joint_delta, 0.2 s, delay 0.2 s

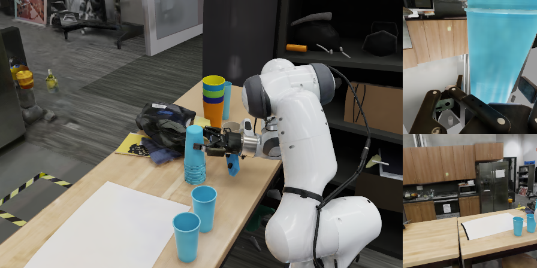R joints -50 37 -18 -115 100 71 -149, 469 -390 171, 89 42 18, -43 90 0, 89. Camera 5 686 923, 32 -79 -53, -93 -37 0

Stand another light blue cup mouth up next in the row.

R504501498499505503498499
